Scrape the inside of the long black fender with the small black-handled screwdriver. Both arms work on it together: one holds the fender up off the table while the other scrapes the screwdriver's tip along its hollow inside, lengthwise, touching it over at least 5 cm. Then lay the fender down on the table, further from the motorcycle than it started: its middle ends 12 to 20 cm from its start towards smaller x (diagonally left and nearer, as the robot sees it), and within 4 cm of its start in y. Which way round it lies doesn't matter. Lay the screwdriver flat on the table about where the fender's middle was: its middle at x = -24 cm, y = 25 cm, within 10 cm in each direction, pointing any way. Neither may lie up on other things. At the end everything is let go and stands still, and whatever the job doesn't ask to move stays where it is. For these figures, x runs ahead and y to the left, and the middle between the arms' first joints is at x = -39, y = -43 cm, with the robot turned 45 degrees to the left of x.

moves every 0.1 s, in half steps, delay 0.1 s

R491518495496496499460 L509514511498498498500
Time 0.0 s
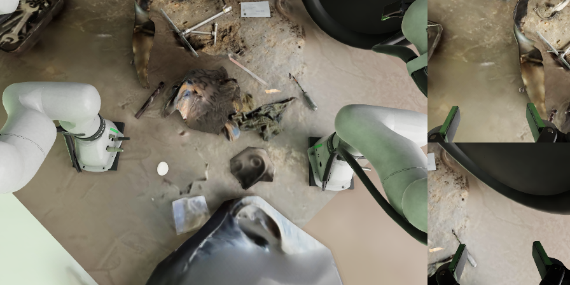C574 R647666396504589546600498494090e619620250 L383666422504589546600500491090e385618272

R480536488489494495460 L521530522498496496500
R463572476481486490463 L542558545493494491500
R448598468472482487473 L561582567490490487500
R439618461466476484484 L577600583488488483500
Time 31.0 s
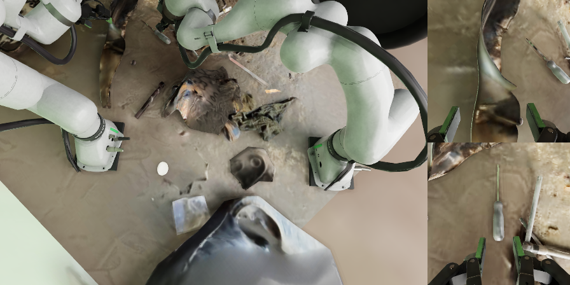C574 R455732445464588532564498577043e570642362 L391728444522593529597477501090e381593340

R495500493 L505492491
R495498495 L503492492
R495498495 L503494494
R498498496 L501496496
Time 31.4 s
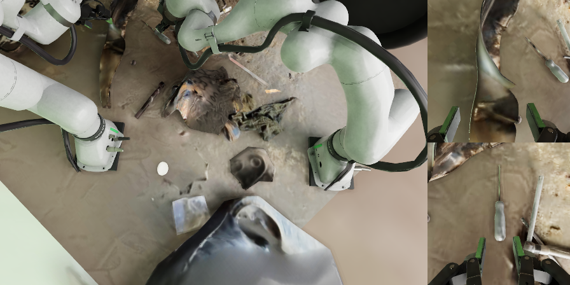C574 R454732445463587532564499577043e570642362 L391728443522593529597476502090e381593339

hold
hold
hold
hold
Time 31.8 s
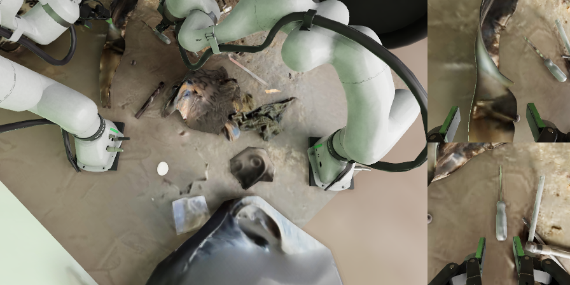C574 R454732444462587532564500577043e570641362 L392727442523593529597475503090e380593337

hold
hold
hold
hold
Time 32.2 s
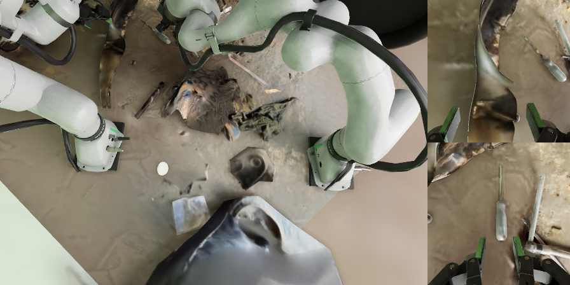C574 R454732444462587532564500577043e570641362 L392727442523593529597475503090e380593337

hold
hold
hold
hold
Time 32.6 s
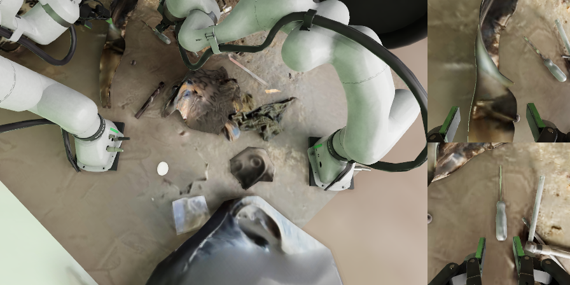C574 R454732444462587532564500577043e570641362 L392727442523593529597475503090e380593337

hold
hold
hold
hold
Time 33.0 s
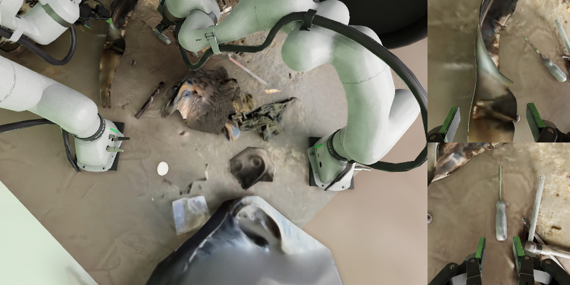C574 R454732444462587532564500577043e570641362 L392727442523593529597475503090e380593337

done
